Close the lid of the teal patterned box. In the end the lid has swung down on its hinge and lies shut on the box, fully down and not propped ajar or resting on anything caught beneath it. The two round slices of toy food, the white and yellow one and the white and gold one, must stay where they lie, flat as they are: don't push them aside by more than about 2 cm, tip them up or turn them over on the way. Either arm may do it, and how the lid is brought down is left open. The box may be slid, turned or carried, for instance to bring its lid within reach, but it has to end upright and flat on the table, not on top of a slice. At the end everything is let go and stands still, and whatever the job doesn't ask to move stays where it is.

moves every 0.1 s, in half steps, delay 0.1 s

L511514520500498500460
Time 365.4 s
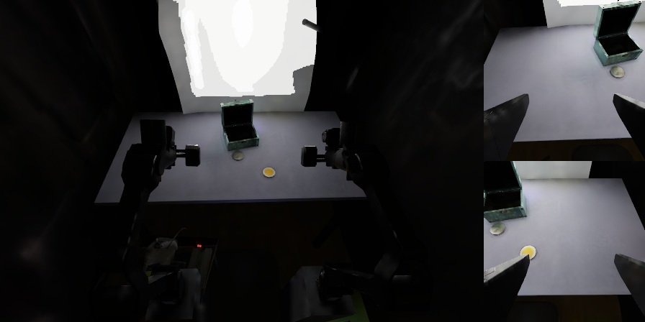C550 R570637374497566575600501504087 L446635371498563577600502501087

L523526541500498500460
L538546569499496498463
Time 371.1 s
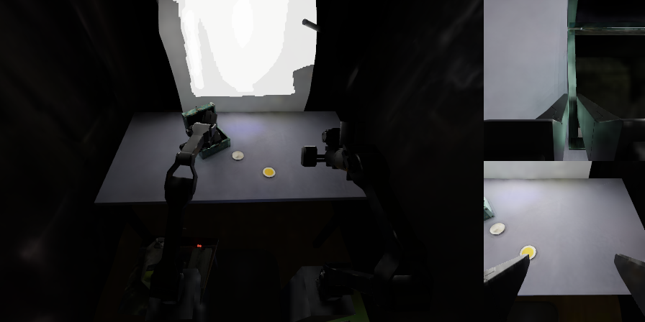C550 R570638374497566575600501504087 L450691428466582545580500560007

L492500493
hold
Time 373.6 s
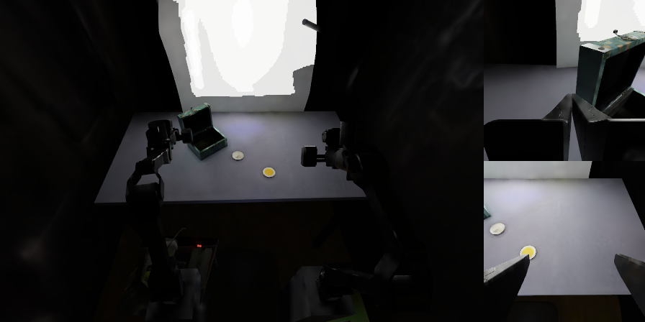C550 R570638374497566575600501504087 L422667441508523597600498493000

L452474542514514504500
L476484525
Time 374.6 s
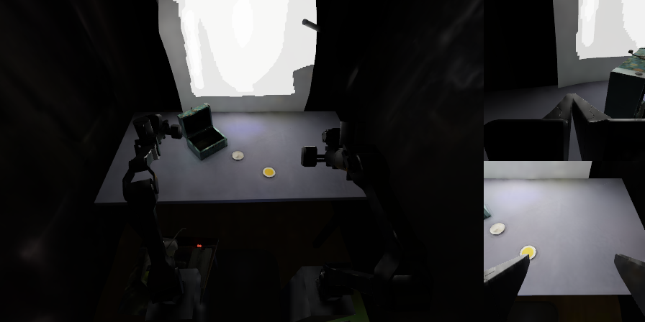C550 R570638374497566575600501504087 L417664447513517598599500486000

L522506552
L520510550500504500500
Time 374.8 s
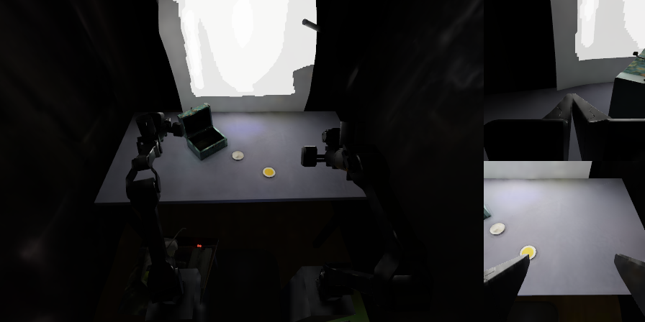C550 R570638374497566575600501504087 L418665452515517597599500485000

L524506532
L527502514
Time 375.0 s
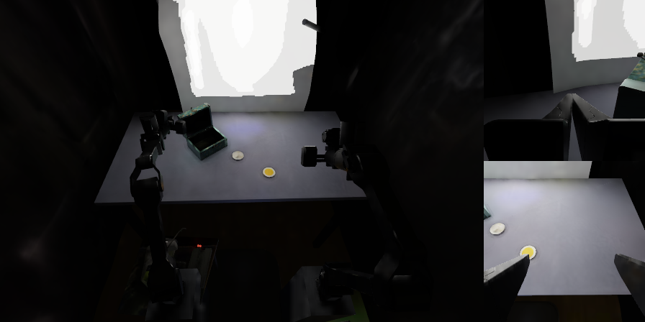C550 R570638374497566575600501504087 L421666457517517597599500483000

L532496489497502500500
L540490473496504501500
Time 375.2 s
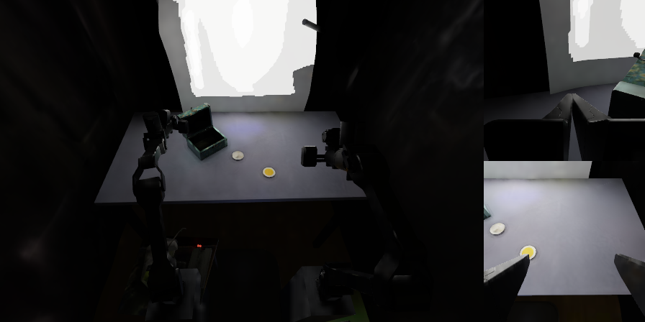C550 R570638374497566575600501504087 L424666457517518597599500483000

L544488462488506502500
L546488458484508503500
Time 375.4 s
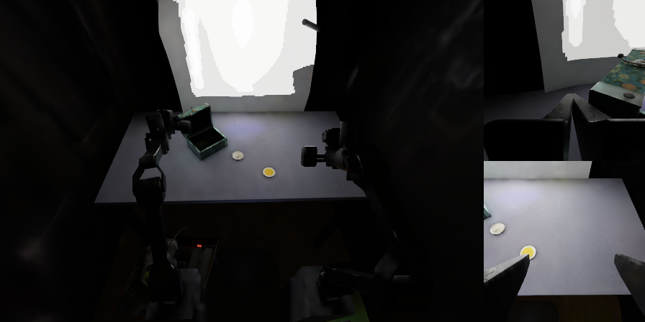C550 R570638374497566575600501504087 L428665453518521596598500482000

L548496458483510504500
L554506462481512505500
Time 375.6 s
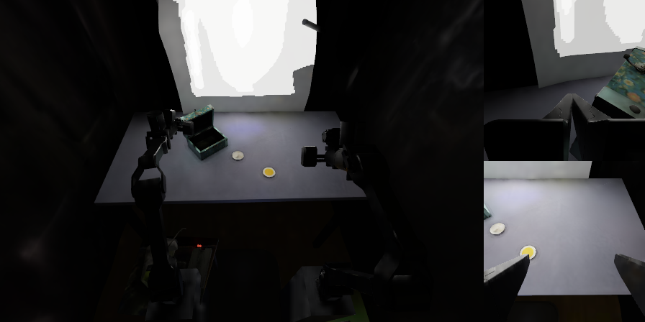C550 R570638374497566575600501504087 L432664449520525595598500479000

L556516467483512504500
L557522469485512504500
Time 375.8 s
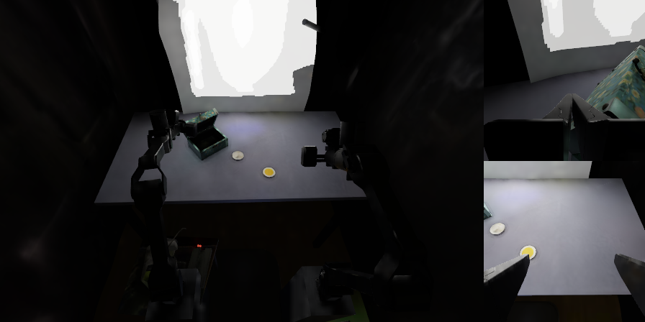C550 R570638374497566575600501504087 L437664446523531592597500475000

L551526471491510502500
L543528473493508501500
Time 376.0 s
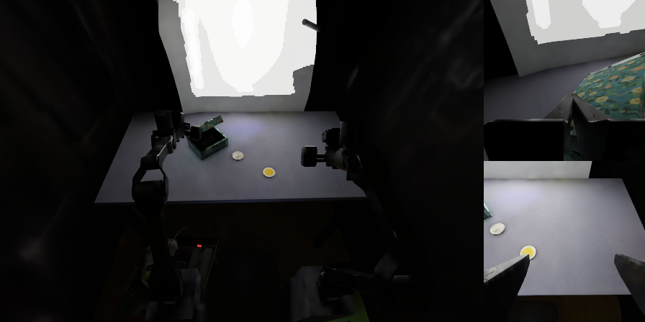C550 R570638374497566575600501504087 L443666442527536589596500471000

L526518484
L508506494
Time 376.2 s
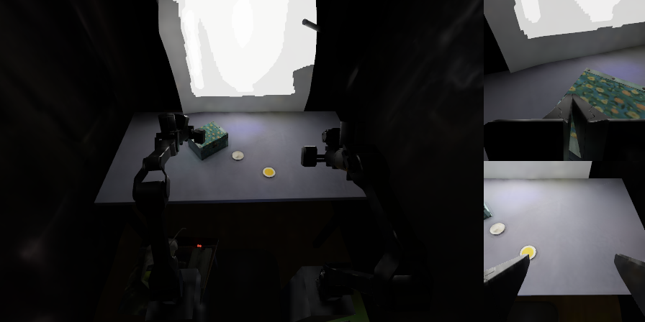C550 R570638374497566575600501504087 L447669440529538588595499469000

hold
hold
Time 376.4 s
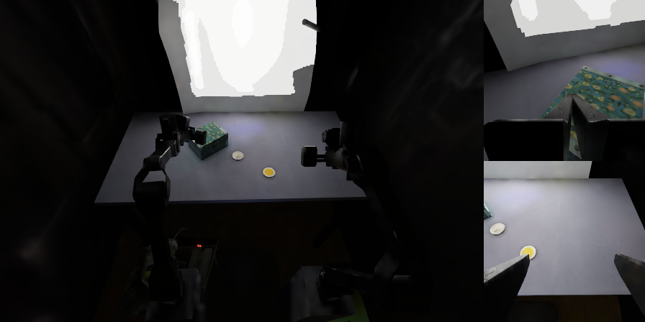C550 R570638374497566575600501504087 L447669440529538588595499469000

hold
hold
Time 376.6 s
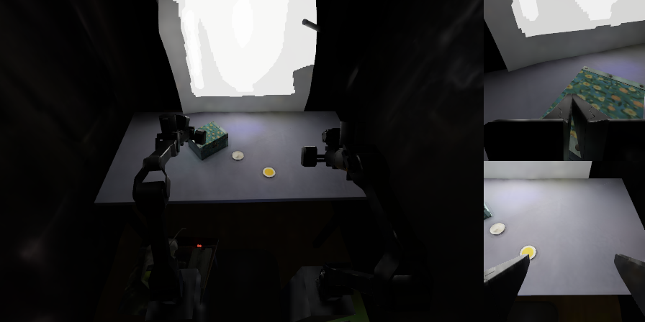C550 R570638374497566575600501504087 L447669440529538588595499469000

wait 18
L500482484498496501540
L498464468496490501540
L498452440490478500540
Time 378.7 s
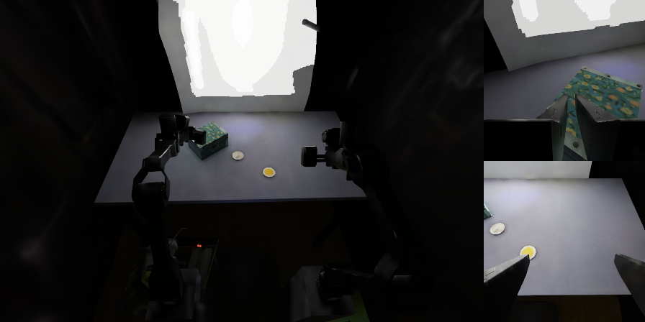C550 R570638374497566575600501504087 L447666438528539588595500470019

L498448419487468500540
L497456404484466500538
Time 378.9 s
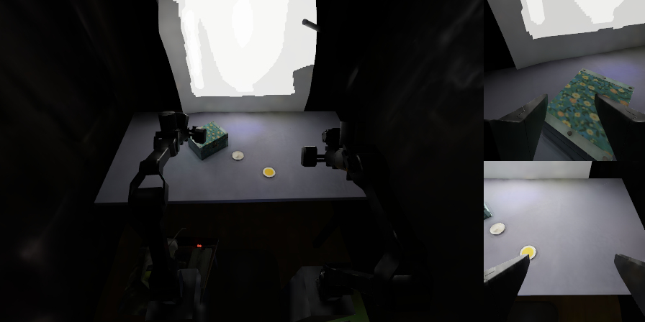C550 R570638374497566575600501504087 L447659429517543589598499481059

L496464400486466501527
L494476417488474502505
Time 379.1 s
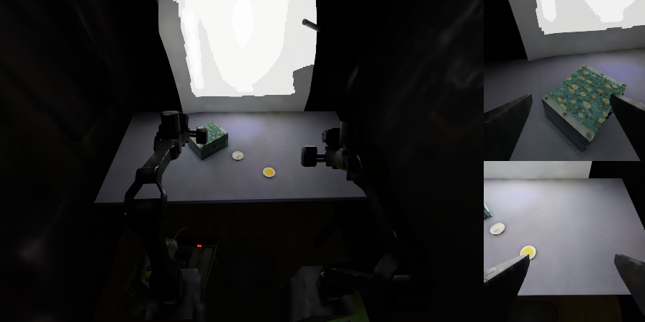C550 R570638374497566575600501504087 L447655419507547588600500492088

L498486437493484501500
L500494469497494500500
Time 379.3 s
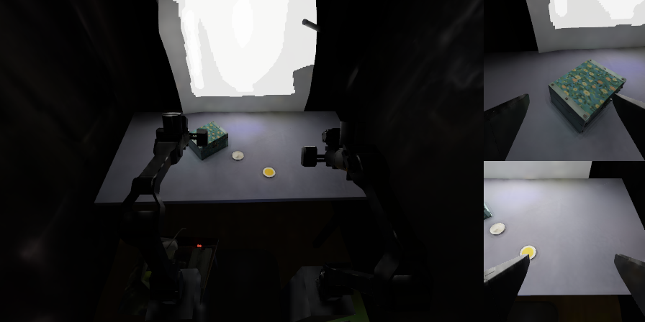C550 R570638374497566575600501504087 L447652412501549587600500498087

L498502488
hold
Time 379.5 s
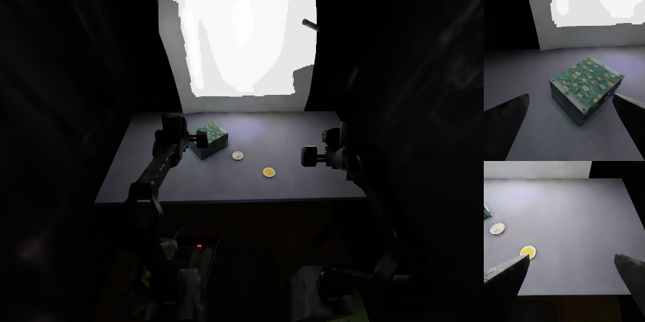C550 R570638374497566575600501504087 L447652411501550587600500499086

hold
hold
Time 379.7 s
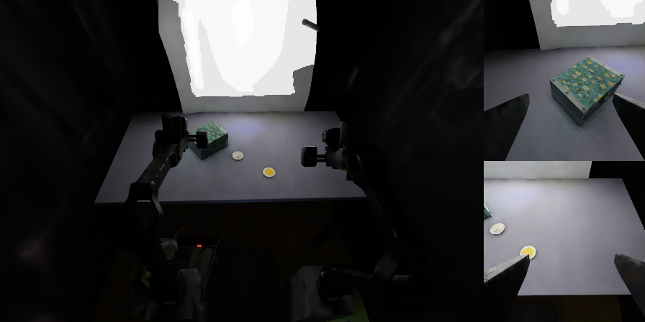C550 R570638374497566575600501504087 L447652411501550587600500499086

hold
hold
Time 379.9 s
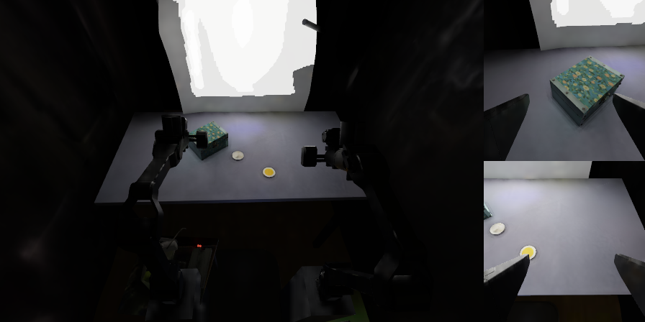C550 R570638374497566575600501504087 L447652411501550587600500499086

hold
hold
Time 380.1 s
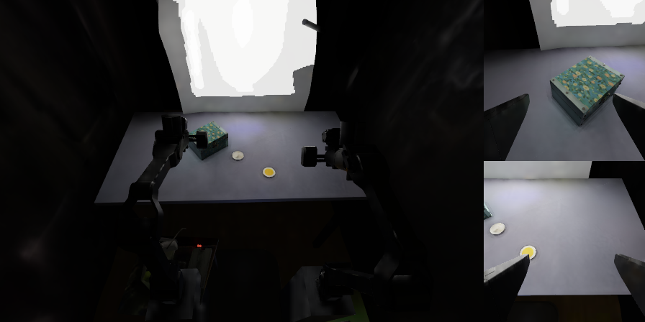C550 R570638374497566575600501504087 L447652411501550587600500499086

hold
hold
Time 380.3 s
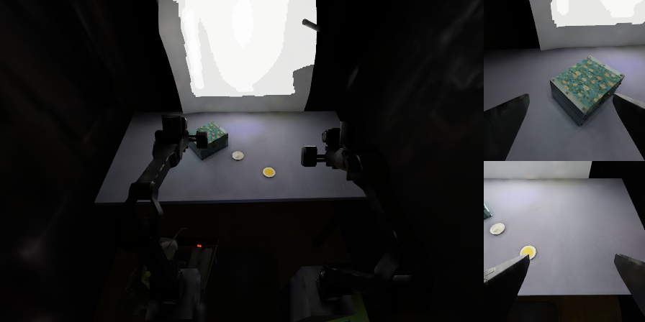C550 R570638374497566575600501504087 L447652411501550587600500499086

hold
hold
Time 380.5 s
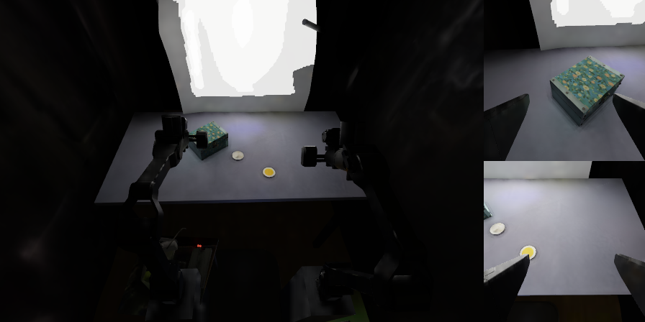C550 R570638374497566575600501504087 L447652411501550587600500499086

hold
hold
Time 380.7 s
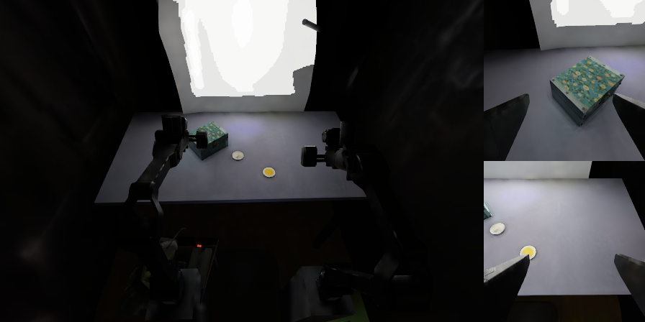C550 R570638374497566575600501504087 L447652411501550587600500499086

done
